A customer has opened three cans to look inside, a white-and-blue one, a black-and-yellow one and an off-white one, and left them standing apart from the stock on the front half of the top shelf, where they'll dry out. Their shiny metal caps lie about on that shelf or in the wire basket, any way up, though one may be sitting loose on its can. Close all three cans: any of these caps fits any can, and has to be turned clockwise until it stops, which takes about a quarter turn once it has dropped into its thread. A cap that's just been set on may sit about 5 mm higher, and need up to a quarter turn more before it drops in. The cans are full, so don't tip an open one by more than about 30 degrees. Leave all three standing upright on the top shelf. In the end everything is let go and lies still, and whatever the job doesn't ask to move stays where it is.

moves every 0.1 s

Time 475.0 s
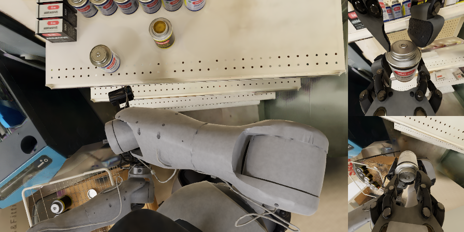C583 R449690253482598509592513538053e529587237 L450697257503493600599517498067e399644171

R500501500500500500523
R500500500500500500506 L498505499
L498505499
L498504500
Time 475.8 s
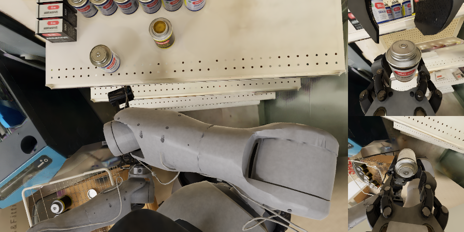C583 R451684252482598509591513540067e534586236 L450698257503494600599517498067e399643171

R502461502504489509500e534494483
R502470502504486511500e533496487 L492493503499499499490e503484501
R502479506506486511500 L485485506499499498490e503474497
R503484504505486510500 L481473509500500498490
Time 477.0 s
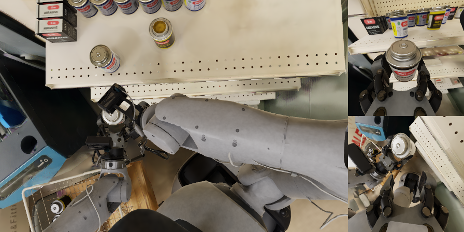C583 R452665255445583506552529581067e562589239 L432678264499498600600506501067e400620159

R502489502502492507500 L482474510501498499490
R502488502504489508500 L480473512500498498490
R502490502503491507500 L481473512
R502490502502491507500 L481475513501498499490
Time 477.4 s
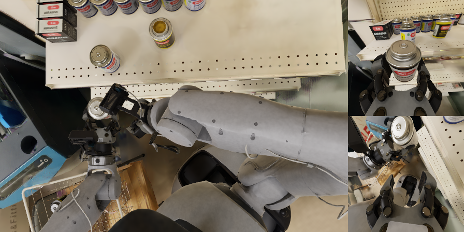C583 R453661256437578501537529588067e569593242 L424670268497499600600504503067e401615155

R502488502504489508500 L479476516499498498490
R502490502503492507500 L481476514
R502490501503492507500 L481478516501499499490
R503488501504489508500 L479481520500499498490
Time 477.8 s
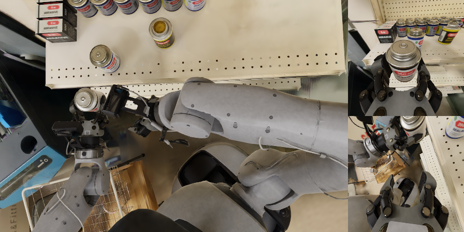C583 R453657256430571496521527594067e575597245 L417664274496501600600501504067e402613153

R503490501502491507500 L481481518
R503490501502491507500 L482485520501498499490
R503489500504489509500 L481490525e499507509
R503490500503492507500 L483491522e499508509
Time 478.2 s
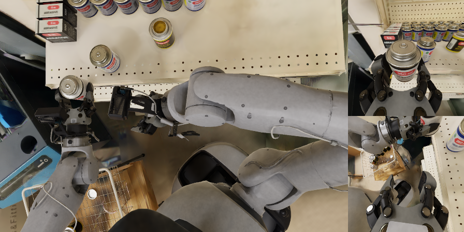C583 R455653256424564488505524597067e580602249 L408659283493501600600500507067e403613156

R504491499503492508500 L484494524500499499490
R505491497504490509500 L484496529499498499490
R504493498502492508500e511512505 L486495524
R505493496503492508500 L488501522
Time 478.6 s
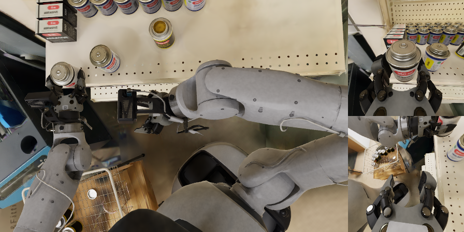C583 R456650255419556481490518598067e585607252 L402659292491502600600500509067e404616161

R506495494505492508500 L488506522500499499490
R506495493504492508500 L488506521
R503496496501496505500 L495501512
R503497496501497504500 L497504508
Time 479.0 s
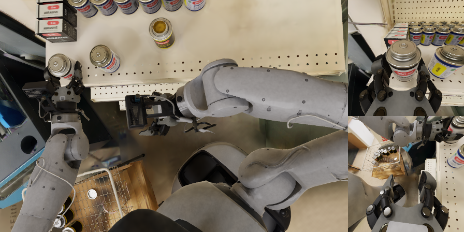C583 R458649253417550477480513597067e589611253 L398661298490503599600499510067e404620167

R504498494502497505500 L497507508
R504499494502497505500 L497508508500500499490
R503499495501497504500 L497505506
R502498496501497503500 L498504505
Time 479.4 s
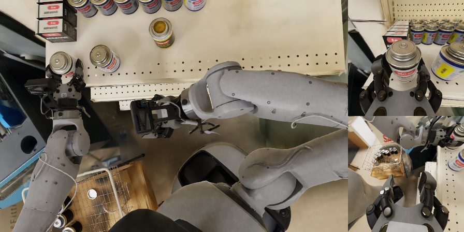C583 R460649251415546475476509597067e591615254 L398664300490503599600498510067e404623169

R502499497501498503500 L498504504
R502499497 L498503504
R502499497500498502500 L498503503
R501498497501498502500 L498503503
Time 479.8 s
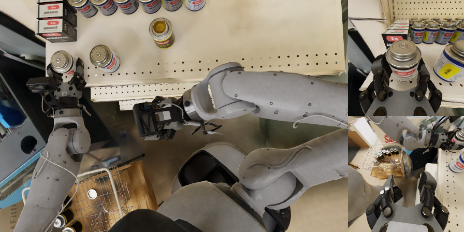C583 R461648250414544473473507596067e592617254 L397667302490503599599498510067e405625171

R501499498501499502500 L498502503
R501499498 L499500502
hold
hold
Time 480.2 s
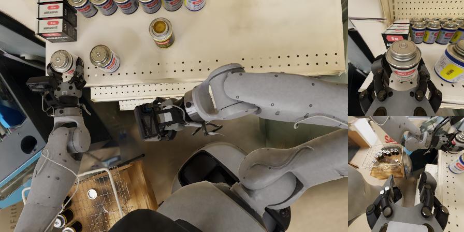C583 R461648249414543472472506596067e593618254 L396667302490503599599498510067e405625171

hold
hold
L500500500500500500529
L500500500500499500529
L500500500500499500525
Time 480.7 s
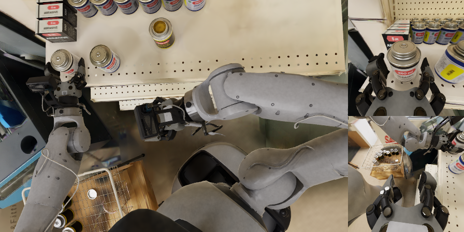C583 R461648249414543472472506596067e593618255 L396667303490503599599499510091e405625171

L501501500499500499507
hold
hold
hold
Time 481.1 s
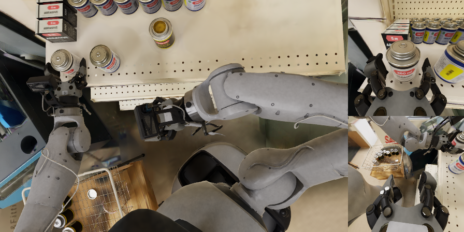C583 R461648249414543472472506596067e593618255 L397667303490503599599498510094e404625170

L500499486
L501497472
L501497464
L501498463
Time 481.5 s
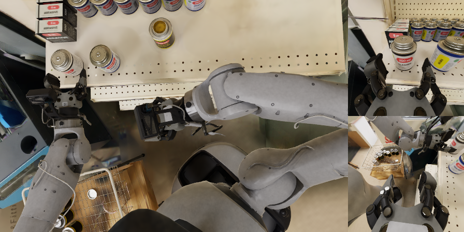C583 R461648249414543472472506596067e593618255 L398666294490503599599497510094e402621164

L501499462
L500499476
L496504477498499499500
L493508470497498499500
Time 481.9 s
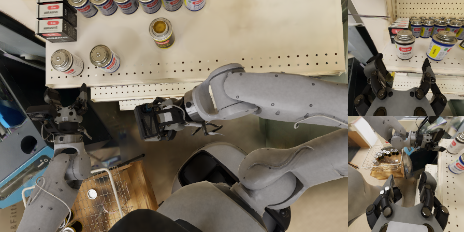C583 R461648249414543472472506596067e593618255 L398666281489505599599497511094e400617154

L490511463496497499500e490498468
L494507477497498499500e493500478
L492509479497498498500
L489513474495497497500
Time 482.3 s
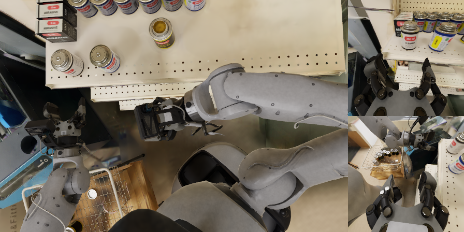C583 R461648249414543472472506596067e593618255 L395670271486510599599495514094e397617145

L484519468494496497500
L490511479496498498500
L490512479496498498500
L489514474495497497500
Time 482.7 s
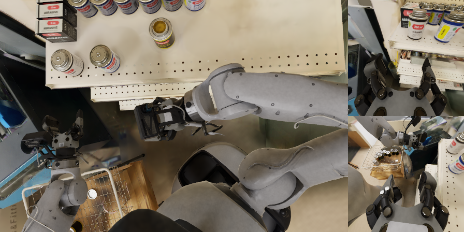C583 R461648249414543472472506596067e593618255 L392674262484515598598493517094e397616138

L486519468494496497500
L491511479496498498500
L491512479496497498500e497504481
L489514474495497498500e498505476
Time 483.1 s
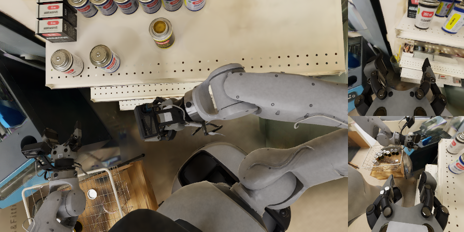C583 R461648249414543472472506596067e593618255 L387680251480523595597490523094e396616129

L486519468494496496500
L491511479497497498500
L492512479496497498500
L490515474495497497500
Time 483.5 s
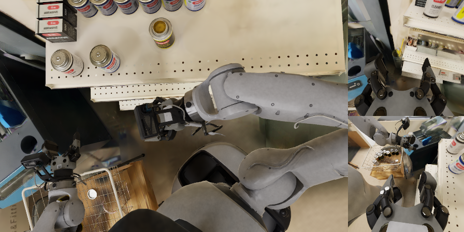C583 R461648249414543472472506596067e593618255 L384686242477530593595488528094e397617121

L487518468494496497500
L492512479496497498500
L492512479497497498500
L490515473496496497500
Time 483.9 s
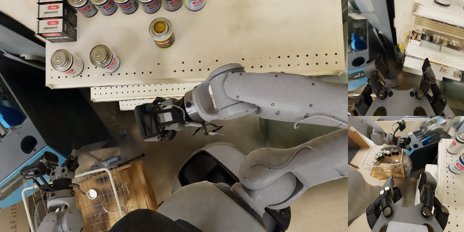C583 R461648249414543472472506596067e593618255 L380691232474536590594487533094e398618114

L488520467494495496500
L493512480496498498500e502508480
L492511480496498498500e503509480
L490514474496496497500
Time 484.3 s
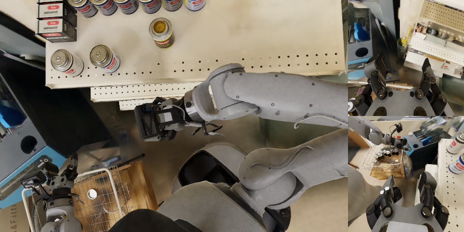C583 R461648249414543472472506596067e593618255 L377696224472542586592486537094e399621107

L488519468495495497500
L493513479496497498500
L493512480496497498500
L492515474496496497500
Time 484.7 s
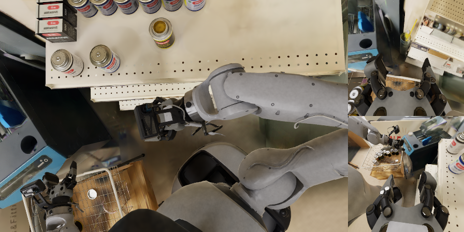C583 R461648249414543472472506596067e593618255 L373702213468548582589485543094e402622100

L490520467494495496500
L493513479496497498500
L493512480496497498500e505502490
L492515473495496498500e507500489
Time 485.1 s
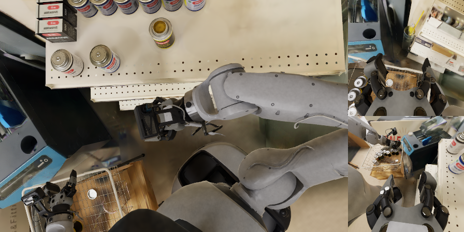C583 R461648249414543472472506596067e593618255 L370708203466555577586485549094e404622096

L491519467495494497500
L495512479497497498500
L495513479496497498500
L493515472495495498500
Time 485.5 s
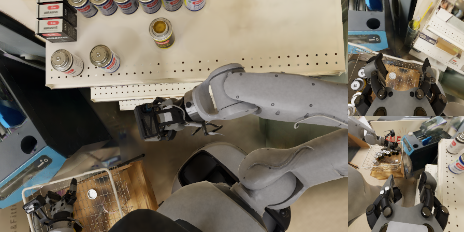C583 R461648249414543472472506596067e593618255 L368714193464560571582485555094e407620094

L492519466494494497500
L495512478496496498500
L496512477496496498500
L496514471495495498500
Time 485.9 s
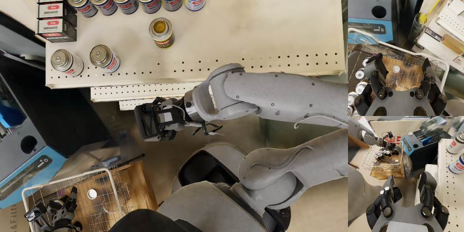C583 R461648249414543472472506596067e593618255 L366719183461565565578486561094e408617094

L497518464493494498500
L499511477496496499500
L501513478496495499500
L503516472495494498500
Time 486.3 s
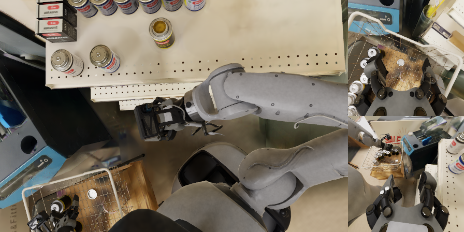C583 R461648249414543472472506596067e593618255 L366725173458570558573488567094e409615095

L505520466493493498500
L503513477495496499500
L504521488498498499500
L503531492498498499500
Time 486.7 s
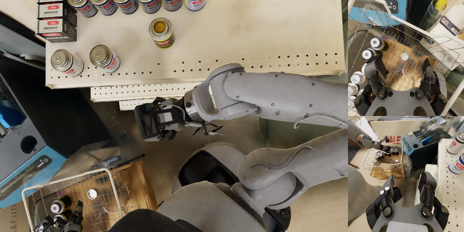C583 R461648249414543472472506596067e593618255 L367730165456573552570491571094e409615095

L505539491498497499500
L503523496
L503524499
L500531502
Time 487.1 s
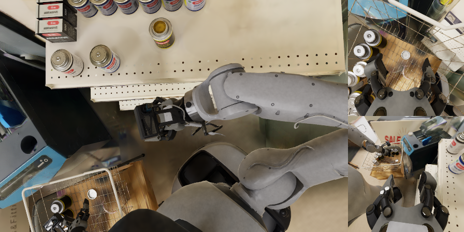C583 R461648249414543472472506596067e593618255 L368743164455574550568492573094e405628091

L502537500
L502526500
L501521500
L500520500
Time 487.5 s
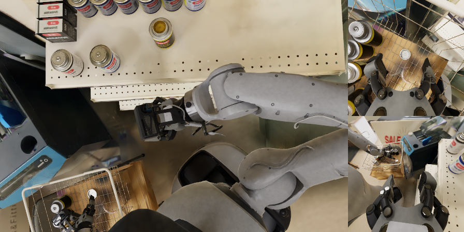C583 R461648249414543472472506596067e593618255 L369753165455574550568492573094e405643086

L500519499
L500515499
L500512499
L500510499
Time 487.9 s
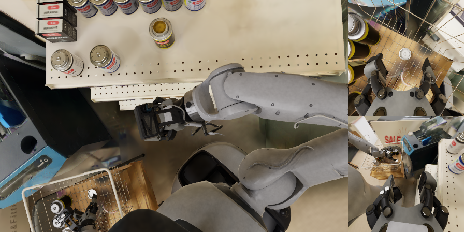C583 R461648249414543472472506596067e593618255 L369759165456574550568492573094e407652082

L500509499
L500507500
L499506500
L499505500
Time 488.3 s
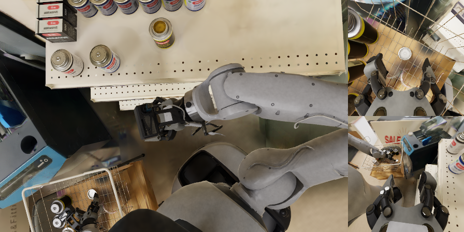C583 R461648249414543472472506596067e593618255 L369762165456574550568492573094e409656081

L499506500
L499505500
L500503499
L500502498
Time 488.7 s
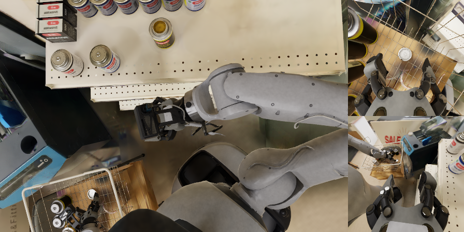C583 R461648249414543472472506596067e593618255 L369763165455574550568492573094e410658080

L501501498
L501501498
L501502498
L501502499
hold
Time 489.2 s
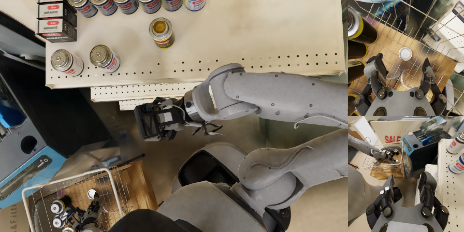C583 R461648249414543472472506596067e593618255 L369763165455574550568492573094e410659080

hold
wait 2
L497504504500501499473
L493508509500501499473
L490512512500499500482
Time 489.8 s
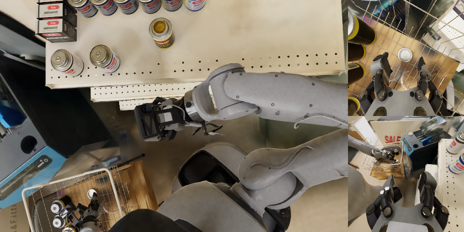C583 R461648249414543472472506596067e593618255 L368766166457575550569492572069e412664079

L492514511
L493514509
L495507506
L498506503
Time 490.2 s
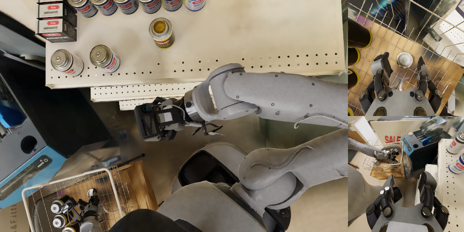C583 R461648249414543472472506596067e593618255 L366770169456575549568492573068e414672080

L499507502
L500509501
L500507501
L500506501
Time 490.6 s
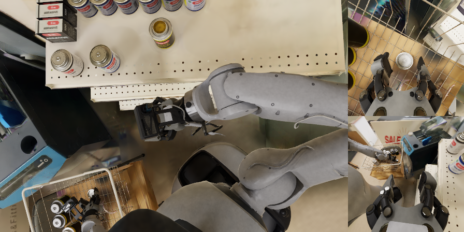C583 R461648249414543472472506596067e593618255 L366773169456575549568492573068e415676080

L500505501
L499505501
L499505501
L500503501
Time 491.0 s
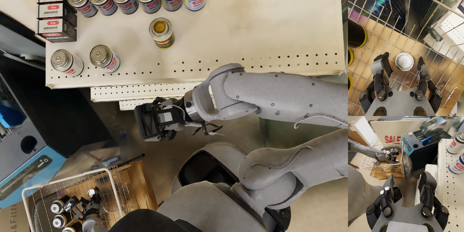C583 R461648249414543472472506596067e593618255 L366775170456575550568492573068e416678081

hold
L501502499
L501502499
L501502499
L501502499
L501502499
L501502499
L501502499
R500500500500500500495 L501502499500500500460
R500500500500500500495 L501502499500500500460
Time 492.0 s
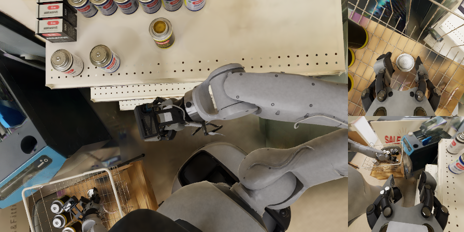C583 R461648249414543472472506596065e593618255 L365775170455574550568492573051e416678081

L503502500500500499460
L504502500500500499460
L504502500500500499460
L504502500500500499460
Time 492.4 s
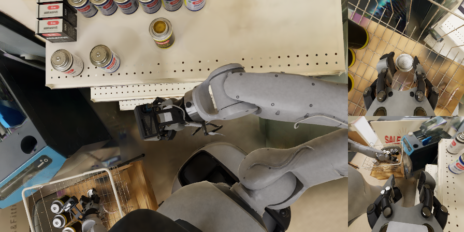C583 R461648249414543472472506596063e593618255 L365775170455574550568493573044e416677081

R499499501 L504489499
R499498501 L503475498
R499498501 L497462498
R500498501 L495459499
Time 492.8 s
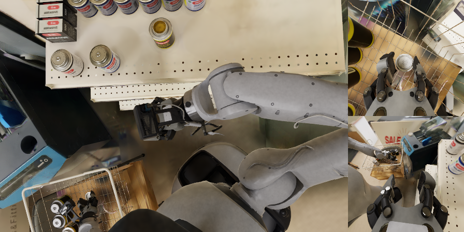C583 R461648249414543472472506596063e593618255 L366766169456575550568491573044e413667080

R500499501 L497460499
L498474500
R499499501 L498474500
R499498501 L498468498
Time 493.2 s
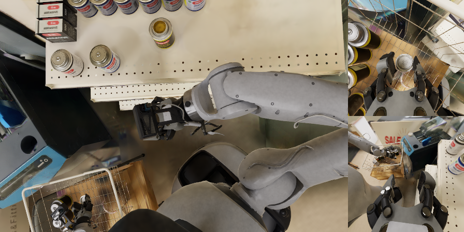C583 R460647250414543472472506596063e593617255 L365754168456575550567490574044e407650083

L497460499
L499475498e492456521
R500499500 L500475501500502500490
R499498500 L502469503501501498490
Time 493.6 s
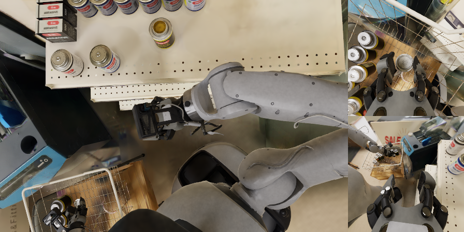C583 R460647250414543472472506596063e593617255 L366743168458576550568489573044e404631091

R499498501 L500460505501501499490
L499473504
L506479512503501496490
R500499500 L514479520506501491490
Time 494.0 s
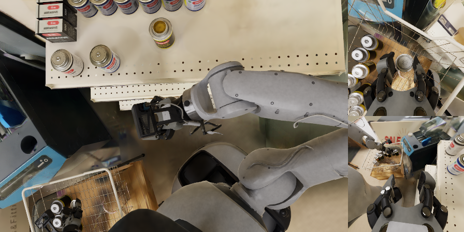C583 R460646250414543472472506596063e592617255 L368733171463576553568483572044e407620094

R499498500 L513475524506502491490
R499498500 L514477525507502491490
R499498500 L516477527508502490490
R500498501 L516480524507502491490
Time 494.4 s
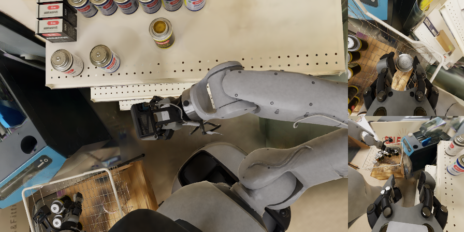C583 R460646250414543472472506596063e592616254 L374726179475576560566468568044e409617093

R500498501 L516479524507502491490
R499498501 L519479525507502489490
L517480524507502490490
R499499500 L517479524507502491490
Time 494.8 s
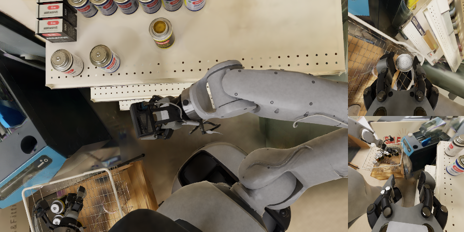C583 R460645250414543472472506596063e592616254 L382718189489572568560450562044e410618092

R500498500 L518477524507502490490
R500498500 L517478522507502490490
R499498501 L518478522507502490490
R499498500 L519477523508501490490
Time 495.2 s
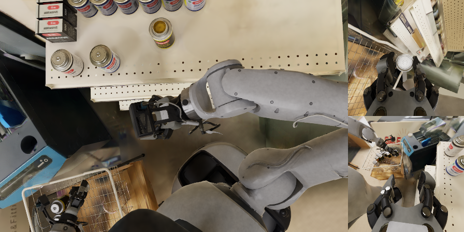C583 R459644250414543472472506596063e591616254 L389710197501566575553436556044e409620090

R499498500 L518477522508501491490
R500498500 L520477521507502490490
R500498501 L521476522507503489490
R499498501 L519478520507502490490
